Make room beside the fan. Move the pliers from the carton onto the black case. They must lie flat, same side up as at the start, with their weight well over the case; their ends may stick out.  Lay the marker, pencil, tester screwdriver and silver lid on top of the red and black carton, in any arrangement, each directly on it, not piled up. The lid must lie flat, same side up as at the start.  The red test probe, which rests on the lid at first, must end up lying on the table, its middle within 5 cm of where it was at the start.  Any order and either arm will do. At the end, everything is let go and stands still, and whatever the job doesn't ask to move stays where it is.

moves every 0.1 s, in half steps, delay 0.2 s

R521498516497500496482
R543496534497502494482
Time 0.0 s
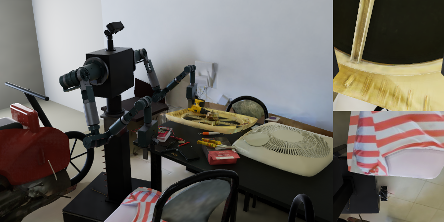C520 R479684594502600500464501407080e417669608 L548685789499600498466497406080e491669816

R571490558497502489494 L501496498
R592488573497504485500 L501498498
R598488581495504484500
R600486584493502483500
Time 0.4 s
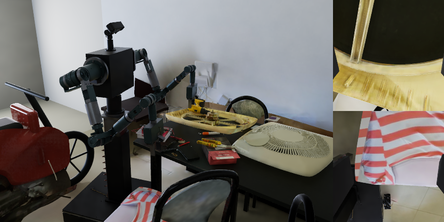C520 R490683602509600496462500408063e421668614 L548685789499600498466497406080e491669816

R602484585493502483500
R598486583495504484500
R600486584495504484500
R600486584492502485500e542468540
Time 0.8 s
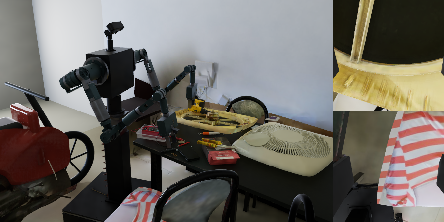C520 R512680618522597490459500409063e431664626 L548685789499600498466497406080e491669816

R600486584492502485500e543462534
R598488581492502485500
R598486583492504485500
R599486586492504485500
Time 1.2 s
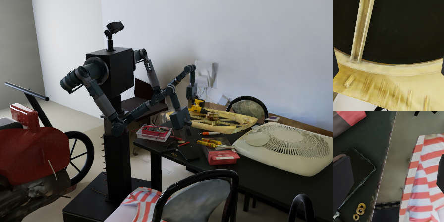C520 R533678635534593484456500410063e439658635 L548685789499600498466497406080e491669816

R593486581491502486500e548440525
R587486575493502487500e549434514
R576490558492502489500
R565494552494502490500
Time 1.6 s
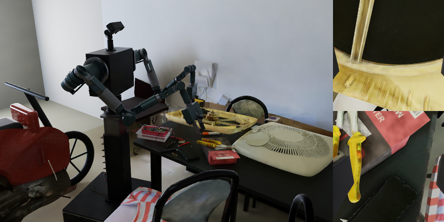C520 R554675652544587478453501412063e448647644 L548685789499600498466497406080e491669816

R549512535497502494500
R534528520497502496500e521462495
R519530508e516474479
R508522493
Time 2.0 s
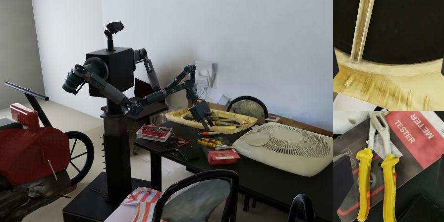C520 R567676661549583474452501412063e454637649 L548685789499600498466497406080e491669816

R503512495
R501504498
hold
hold
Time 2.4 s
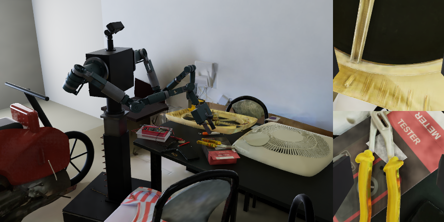C520 R569680661550582473452500412063e456635647 L548685789499600498466497406080e491669816

hold
R514514496498496495500
R529526493496492486500
R541540487495490479500
R550550486495488475500
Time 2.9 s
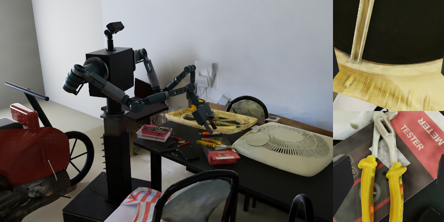C520 R572681661554580474454502411063e456636646 L548685789499600498466497406080e491669816

R544550485496490478500e494512472
R539544486496492482500e500502475
R530536486495494488500
R519534494498498495500
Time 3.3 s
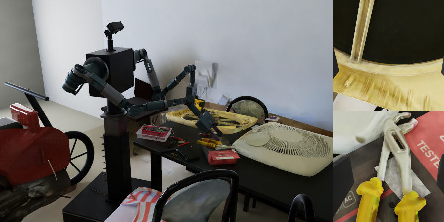C520 R582691659569569476462506408063e453640642 L548685789499600498466497406080e491669816

R510528494
R505518498
R503508499
hold
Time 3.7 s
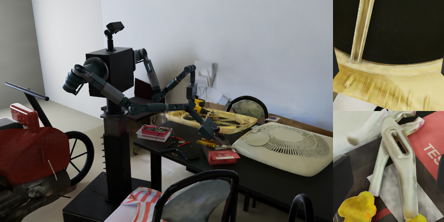C520 R586697657572565477464506407063e454638643 L548685789499600498466497406080e491669816

hold
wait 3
R504514500
R508526502
R506524501
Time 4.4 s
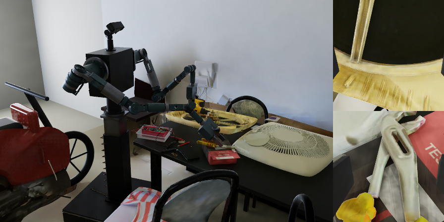C520 R586698657572565477464506407063e455637643 L548685789499600498466497406080e491669816

R506518501
R502508501500500500468
R500500500500500500468e498504495
R500500500500500500487
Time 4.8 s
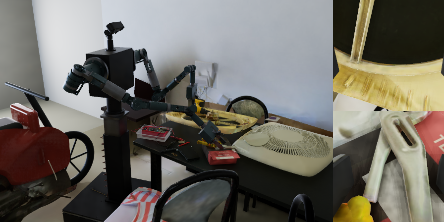C520 R588703657572565476464506407054e457632647 L548685789499600498466497406080e491669816

R500500500500500500487
R500500500500500500487
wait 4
R481484501500502500490
R462468503500506500490
R426476495500522500490
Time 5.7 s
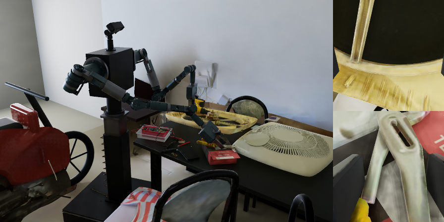C520 R587701657572566476463507407045e456634646 L548685789499600498466497406080e491669816

R396480491500536500490
R380492491500540500490
R373500492501540498490
R384514493501536498490e462542496
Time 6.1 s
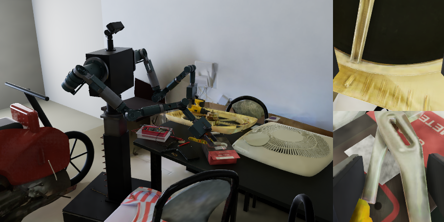C520 R569697655565566462445506417045e447648641 L548685789499600498466497406080e491669816

R395526494500534500490e470530498
R432548496497520501490
R464570504500506500490
R477566501
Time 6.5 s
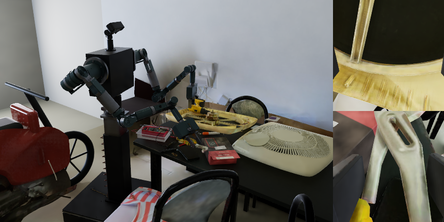C520 R546701653553566446425506434045e439657641 L548685789499600498466497406080e491669816

R487556500
R493538501
R497524501
R500512500e508494493
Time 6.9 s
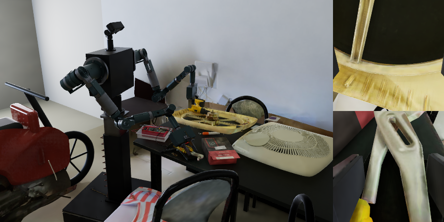C520 R541713653551566445424506436045e435660642 L548685789499600498466497406080e491669816

R500504500e509494491
R501500498497498501516
R500500500500500500516
R500500500500500500506
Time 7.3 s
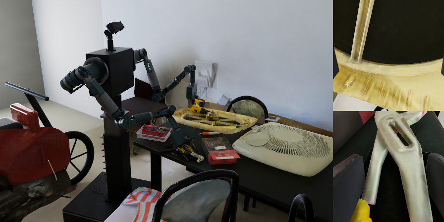C520 R542715654552566446424507436049e436659642 L548685789499600498466497406080e491669816

hold
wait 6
R489480512502498501500
R480460526502494501500
R484460544504472505478
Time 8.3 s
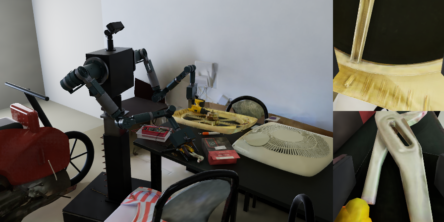C520 R541714654552566446424506435060e436660641 L548685789499600498466497406080e491669816

R488468557508452511478
R488474557507442513492
R492476559506436514500
R493478557503436515500
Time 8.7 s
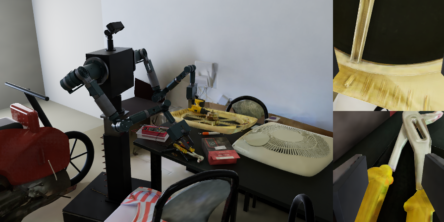C520 R538706665560571463443505418040e433662633 L548685789499600498466497406080e491669816

R493474557501438514500
R492474559501438516500
R495474556498438517500
R496474554494440515500
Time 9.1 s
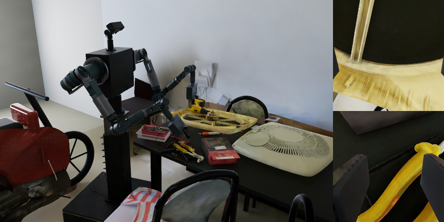C520 R535702679560580496488504401038e434660622 L548685789499600498466497406080e491669816

R493476557495442513500
R494478551493446512500
R495480547493450510500
R496486538494462508500e524480524
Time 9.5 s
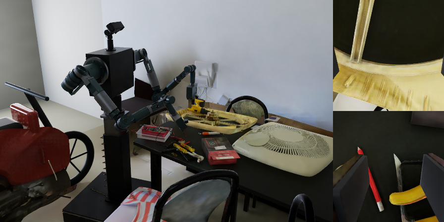C520 R533697692547586518534502406038e440653619 L548685789499600498466497406080e491669816

R496494529495470506500e517486523
R491510518497478505500
R487524507496486503500
R488526501497492501500
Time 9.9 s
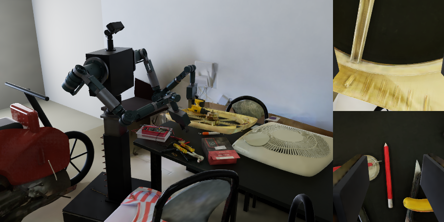C520 R532696699536590526558500419038e445648622 L548685789499600498466497406080e491669816

R493522496
R497512496
hold
hold
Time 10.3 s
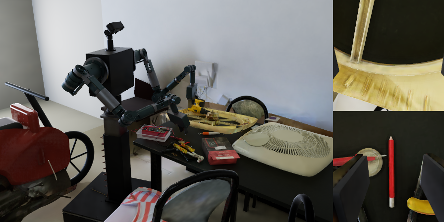C520 R530700700534590526562499422038e445649622 L548685789499600498466497406080e491669816

hold
R502526501500500500484
R502552501502500501484
R496560500502500501494
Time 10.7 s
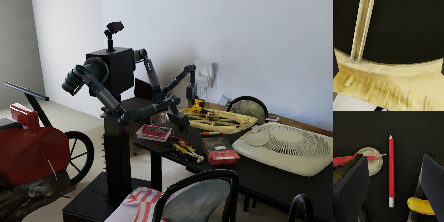C520 R530701700534590527562499422033e444649622 L548685789499600498466497406080e491669816

R495554497
R493540496
R492528494
R495512497
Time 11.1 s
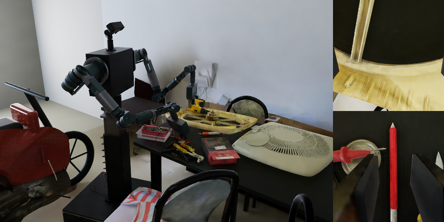C520 R530712700534590527562500422023e442653623 L548685789499600498466497406080e491669816

R496504498
hold
hold
hold
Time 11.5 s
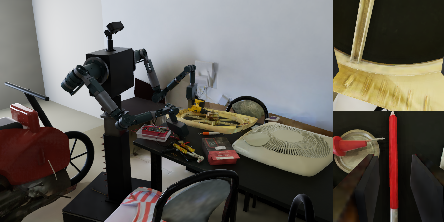C520 R529714699534590527562500422023e440654622 L548685789499600498466497406080e491669816

hold
R496512498
R492524494
R489528492
R489528492
R492522494
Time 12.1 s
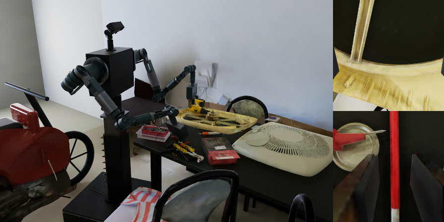C520 R528717698534590527562500422023e439655622 L548685789499600498466497406080e491669816

R493518496
R496510498
hold
R500500500500500500477
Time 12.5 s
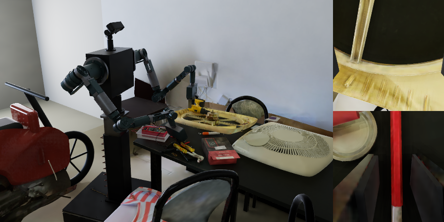C520 R526721697534590528562500422023e437656621 L548685789499600498466497406080e491669816

R500502500499500502477
R495502502499500502494
R497498501500500500494
R498500499500500500494
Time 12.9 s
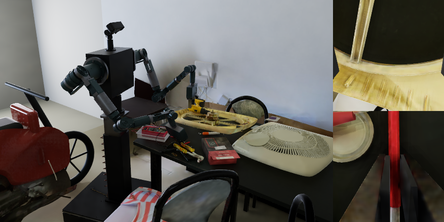C520 R527721697534590527562500422007e437656621 L548685789499600498466497406080e491669816

hold
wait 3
R500474500
R501448503
R505422498
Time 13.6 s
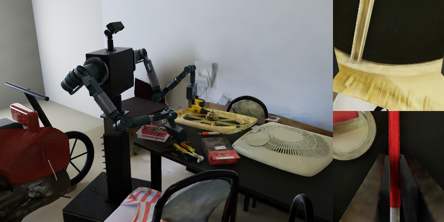C520 R526721697533590527563500422007e438656621 L548685789499600498466497406080e491669816

R511402492501502498494
R532418469501510498494
R549444449501518498494
R567472424500526500494e513488498
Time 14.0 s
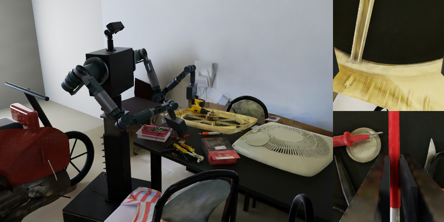C520 R527705696534590527561500421007e441652619 L548685789499600498466497406080e491669816

R579490410500530500494e512490504
R581496407500530500494
R581496407500530500494
R583496406500532500494
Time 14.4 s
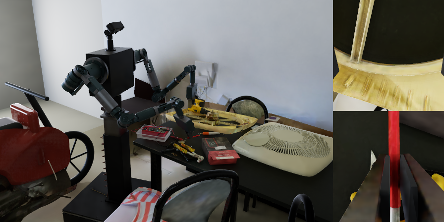C520 R541700679538590519545500411007e444648618 L548685789499600498466497406080e491669816

R582496408500530500494
R573494417501526498494
R567496424501526498494e527466521
R556502437500520500494e527466526
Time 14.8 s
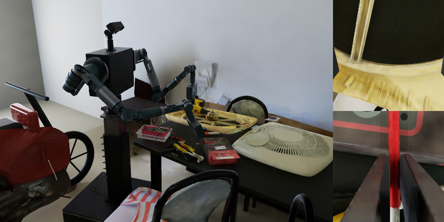C520 R559700659541590510524500403007e450642619 L548685789499600498466497406080e491669816

R548502451502512501494
R537508460
R527514471
R512516486
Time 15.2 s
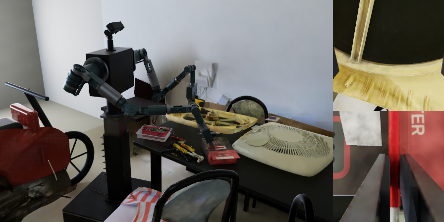C520 R570701646543590505511501401007e455634623 L548685789499600498466497406080e491669816

R504510497
R500506500
hold
R502500501500500500514
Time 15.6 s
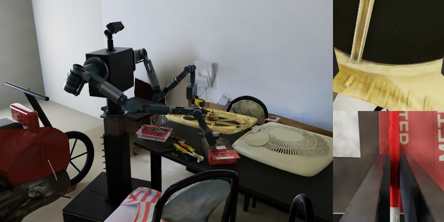C520 R573703643542590505511501401007e457631625 L548685789499600498466497406080e491669816

R502500501500500500512
hold
hold
hold
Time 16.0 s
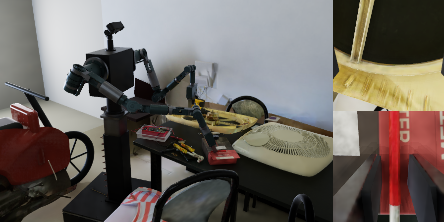C520 R572704643542591505511501401019e457631625 L548685789499600498466497406080e491669816

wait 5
R484482496 L492498476502504501460
R468464492 L485494451504508500460
R464464499499498497500 L475490419507512499479
R465470511 L470488398507516499494
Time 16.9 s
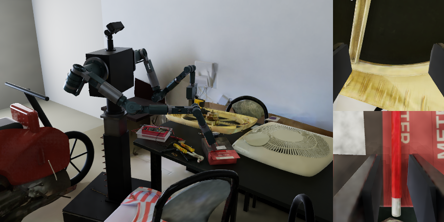C520 R571700643543590506512501401018e456633622 L547685786499600499465498406052e492669813

R471472521499498497500 L467490387507518499500
R477476522500498496500 L466492389510518498500
R483482516 L464494384510520498500
R487488511 L466496385508518497500
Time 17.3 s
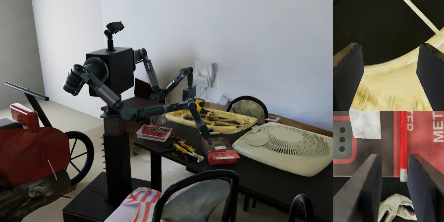C520 R564693646545589506513500401018e451639616 L541683765499600505454504411040e492666802

R495494506 L466498385508518497500e516468448
L463500386510518498500e524462450
L467506390511518497500
L468512388509518496500
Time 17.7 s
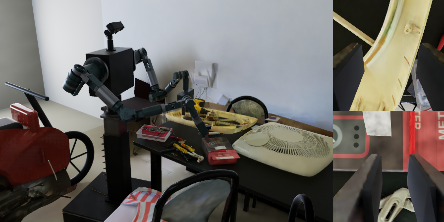C520 R562690648546589506513500401018e450640615 L533683740501599512443511418040e494661788

L468526402508514497500e513460453
L471536413506512497500e519460465
L482542436507510495500
L483544450506510497500
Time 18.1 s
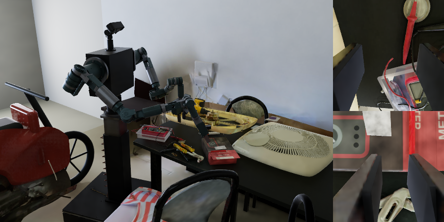C520 R562690648546589506513500401018e450640615 L526688718505598518434516427040e496653777

L484544476503506499500
L484542496502504501500e509504514
L489534508e515504519
L498522512
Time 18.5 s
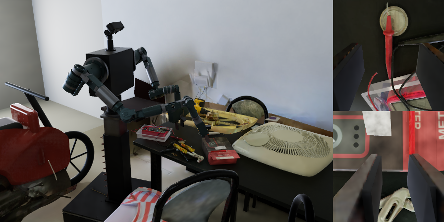C520 R562690648546589506513500401018e450640615 L522696709507598520430519431040e495651773

L499510506
L499504502
hold
hold
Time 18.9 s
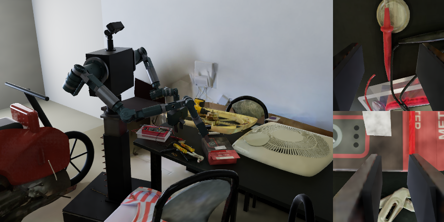C520 R562690648546589506513500401018e450640615 L521700711507598521430520432040e497652776

L506518505492500503490
L512536511486500506490
L514546516484500510500
L514548516484502510500
